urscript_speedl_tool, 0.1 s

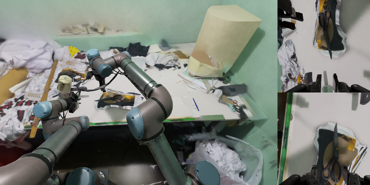R -281 727 662, 0 100 0, -15 0 99, 52. L -445 724 539, 8 71 69, -9 70 -71, 24. Camera 930, -2 76 65, 100 2 0

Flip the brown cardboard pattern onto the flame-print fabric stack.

halt
